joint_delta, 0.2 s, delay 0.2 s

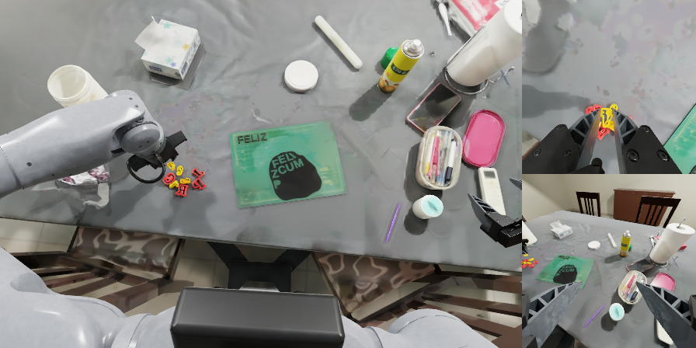R joints 15 57 -10 -129 53 32 49, 250 -399 302, 75 30 -59, 37 -93 0, 82. L joints 7 -28 23 -105 -164 5 62, 347 254 52, 1 2 -100, 62 -79 0, 17. Camera 103 0 825, 28 2 -96, 5 -100 0

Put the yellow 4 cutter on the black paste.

L553319449450563267576492
